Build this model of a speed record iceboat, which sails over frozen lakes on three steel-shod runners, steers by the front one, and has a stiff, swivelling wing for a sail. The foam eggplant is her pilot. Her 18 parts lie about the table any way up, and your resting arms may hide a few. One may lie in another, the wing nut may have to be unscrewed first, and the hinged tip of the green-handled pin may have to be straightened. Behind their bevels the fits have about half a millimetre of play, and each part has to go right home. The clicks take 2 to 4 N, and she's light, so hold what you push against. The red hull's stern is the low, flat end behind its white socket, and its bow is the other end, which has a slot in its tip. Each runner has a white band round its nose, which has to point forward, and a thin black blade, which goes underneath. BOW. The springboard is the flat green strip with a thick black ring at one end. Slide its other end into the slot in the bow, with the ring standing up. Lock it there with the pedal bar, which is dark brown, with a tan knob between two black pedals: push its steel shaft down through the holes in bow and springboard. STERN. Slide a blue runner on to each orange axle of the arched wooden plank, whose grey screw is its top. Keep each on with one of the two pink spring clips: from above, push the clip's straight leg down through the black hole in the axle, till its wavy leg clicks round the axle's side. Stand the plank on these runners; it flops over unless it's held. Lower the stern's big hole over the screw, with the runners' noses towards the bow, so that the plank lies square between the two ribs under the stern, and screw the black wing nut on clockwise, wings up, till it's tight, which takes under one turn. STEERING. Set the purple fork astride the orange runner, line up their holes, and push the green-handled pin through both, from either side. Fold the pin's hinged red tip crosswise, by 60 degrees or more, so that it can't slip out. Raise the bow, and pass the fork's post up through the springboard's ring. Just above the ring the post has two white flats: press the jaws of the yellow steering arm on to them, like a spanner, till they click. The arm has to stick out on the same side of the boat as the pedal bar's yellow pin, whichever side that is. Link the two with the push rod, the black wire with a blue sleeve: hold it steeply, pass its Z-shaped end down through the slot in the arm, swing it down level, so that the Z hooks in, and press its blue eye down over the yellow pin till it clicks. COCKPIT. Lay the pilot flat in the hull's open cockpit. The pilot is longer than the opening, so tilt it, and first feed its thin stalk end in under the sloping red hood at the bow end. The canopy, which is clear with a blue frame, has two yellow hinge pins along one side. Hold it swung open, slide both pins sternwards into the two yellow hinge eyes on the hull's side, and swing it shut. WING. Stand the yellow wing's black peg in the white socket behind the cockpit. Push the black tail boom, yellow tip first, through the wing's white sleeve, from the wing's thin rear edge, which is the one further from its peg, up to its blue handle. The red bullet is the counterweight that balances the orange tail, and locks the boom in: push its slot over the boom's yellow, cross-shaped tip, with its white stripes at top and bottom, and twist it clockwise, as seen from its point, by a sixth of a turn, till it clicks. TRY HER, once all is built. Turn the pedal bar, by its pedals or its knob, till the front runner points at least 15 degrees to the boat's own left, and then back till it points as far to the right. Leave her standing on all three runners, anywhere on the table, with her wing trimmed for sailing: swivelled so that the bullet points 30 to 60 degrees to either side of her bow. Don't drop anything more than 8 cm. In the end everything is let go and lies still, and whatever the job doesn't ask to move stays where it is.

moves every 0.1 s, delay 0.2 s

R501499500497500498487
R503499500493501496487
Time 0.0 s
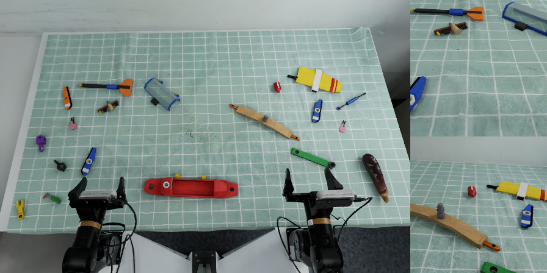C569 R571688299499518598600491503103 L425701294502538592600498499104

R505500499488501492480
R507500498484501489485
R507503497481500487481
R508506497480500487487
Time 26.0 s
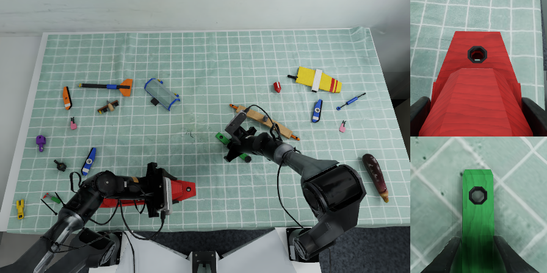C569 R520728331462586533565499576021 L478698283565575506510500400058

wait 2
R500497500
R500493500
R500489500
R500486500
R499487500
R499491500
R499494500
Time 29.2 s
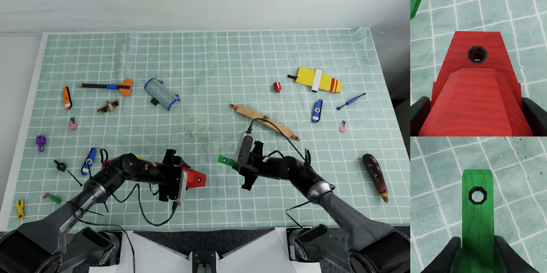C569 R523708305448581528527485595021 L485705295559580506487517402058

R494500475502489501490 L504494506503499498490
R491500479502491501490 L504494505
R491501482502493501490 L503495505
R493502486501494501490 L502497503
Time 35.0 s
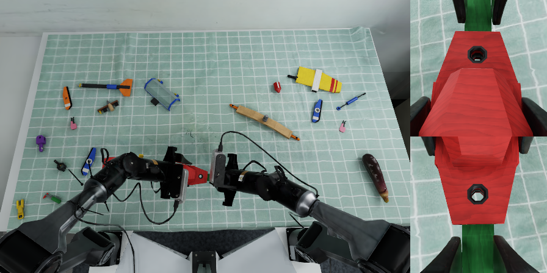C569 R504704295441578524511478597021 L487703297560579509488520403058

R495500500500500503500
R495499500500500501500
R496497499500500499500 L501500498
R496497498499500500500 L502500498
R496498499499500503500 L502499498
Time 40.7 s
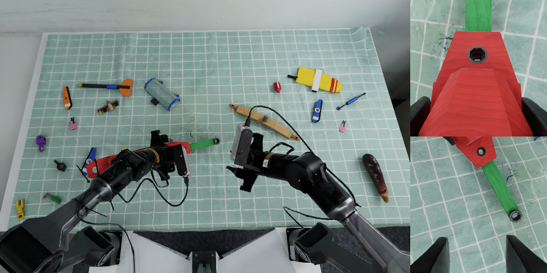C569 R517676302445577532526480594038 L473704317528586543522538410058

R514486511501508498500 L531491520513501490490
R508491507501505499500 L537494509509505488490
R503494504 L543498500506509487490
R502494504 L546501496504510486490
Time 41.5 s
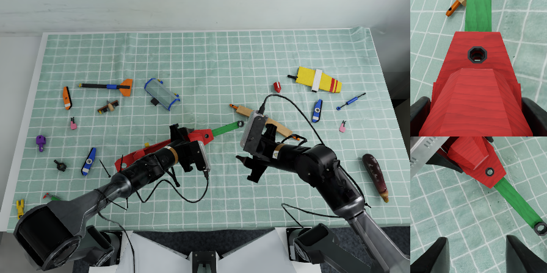C569 R522671307450578537535480591038 L493703324546569556530547417058

L536516465489516491490
L532517464489515493490
L528520460487514494490
L524521458486514496490
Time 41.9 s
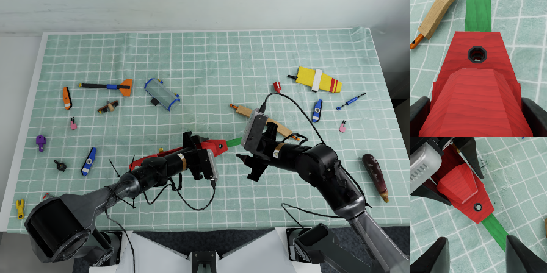C569 R523670307450578538536479591038 L505707316561567543522537410058

L521521459486513497490
L517522457485513498490
L514523455484513499490
L511521458485512500490
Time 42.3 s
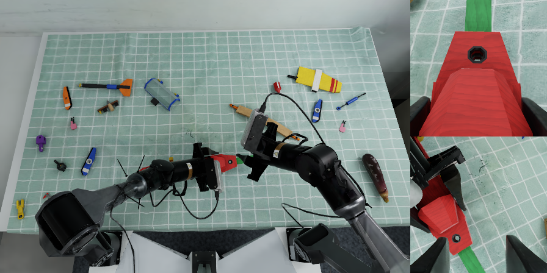C569 R523670307450578538536479591038 L511713305567569526512524404058

L508521460486511501490
L505521464487510502490
L503520467488508502490
L502517471489507502490
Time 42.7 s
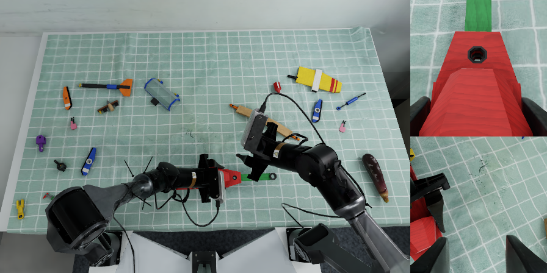C569 R523670307450578538536479591038 L514719295569572509503510401058

L502512478492505501490
L501512483494504501490
L501513487496504500490
L501514488496504500490
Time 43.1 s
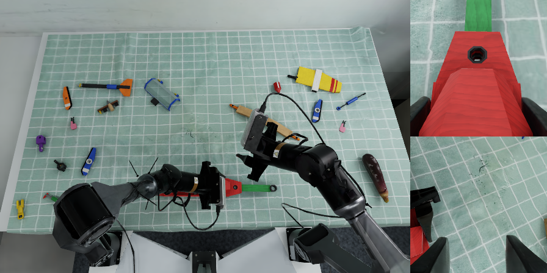C569 R523670307450578538536479591038 L515722290568574502499503400058

L501513489497503500490
L501512489497503500490
L501509490497502499490
L501509490497502499490
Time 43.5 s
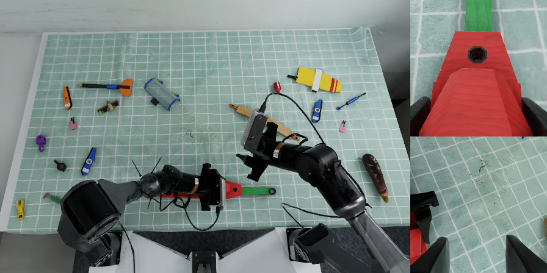C569 R523670307450578538536479591038 L514726289567574500498502400058

L501509490497502499490
L501507490498503499490
L501505490498503499490
L501504490498503499490
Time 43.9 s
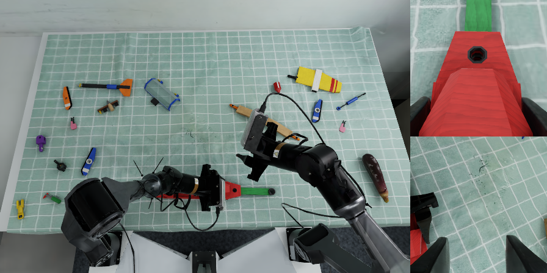C569 R523670307450578538536479591038 L514728289567574500498501400058

L501503491497502499490
L501503491497502500490
L501503491497502500490
L501502492
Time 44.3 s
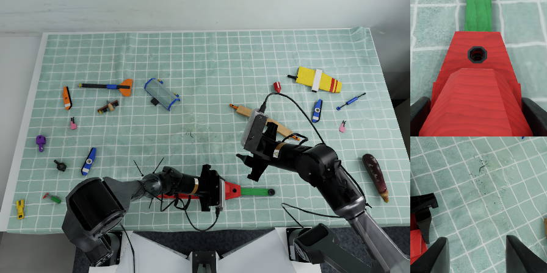C569 R523670307450578538536479591038 L514728288567574499498501400058

L500502494
L500501496
hold
hold
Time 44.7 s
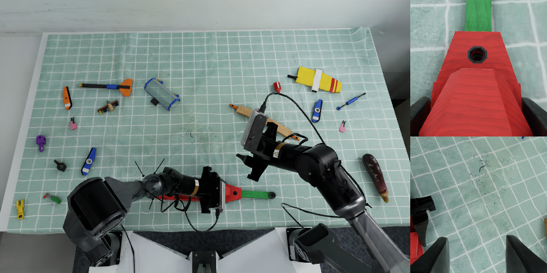C569 R523670307450578538536479591038 L515729287567574497496499400058

L500500500500500500517
L499500500500500500516
L499500500500500500511
L499501501
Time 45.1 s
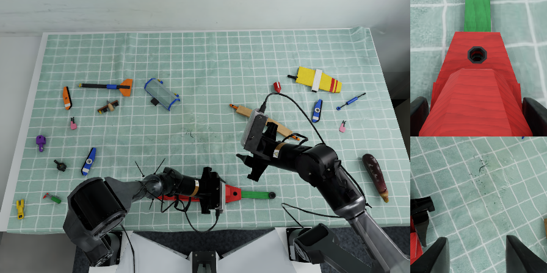C569 R523670307450578538536479591038 L515729286568574496496499400068

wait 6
R504504509501504499509 L496496501
R507507518503508497509 L493493501
R510513529506512495512 L485483502500499499500
R513518537508515494509 L480474504500498498500
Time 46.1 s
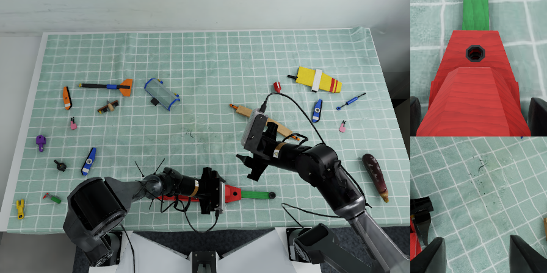C569 R523670308451578539538478590045 L514729286567574496495499400073

R511518532507513495500 L482475504500498498500
R507519531508511496509 L479474508500494497500
R503520531510509497509 L476473513500490496500
R501521533512508498500 L473471518499488495500
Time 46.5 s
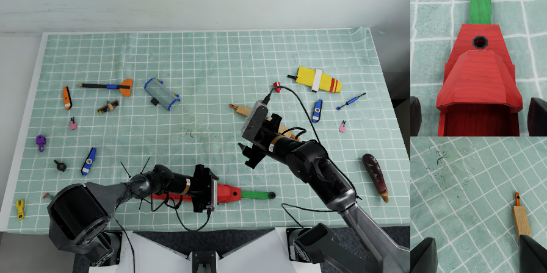C569 R527674320464576554550467580059 L507722287568573498498499400073

R490523527512503500507 L472475522500486495500
R479525520512497503507 L470479524500485496500
R473526514511494504500 L470482525500485497500
R468527502507490505500 L469485526500485498500
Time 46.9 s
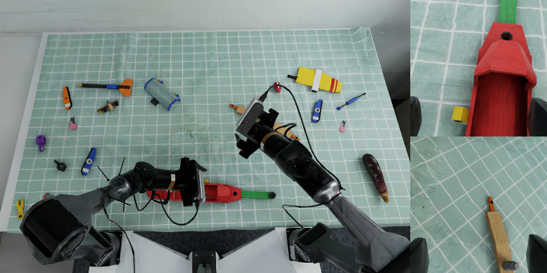C569 R526680329469569565554457572069 L499714293571570507511499401073

R465527492503487506500 L469488526501485498500
R464528486501485506500 L468489526501485498500
R476521488500489505500 L479492518501489498500
R478521484497490504500 L478493518501489499500
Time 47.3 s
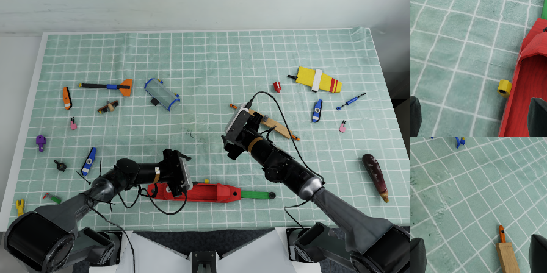C569 R515689330456561566548454575070 L487710303570568521530499405073

R477524478495488504500 L473495520501488499500
R474528473494486504500 L467495525501485499500
R475530468491485504500 L464496525501484500500
R477529466490485504500 L463498523501484500500
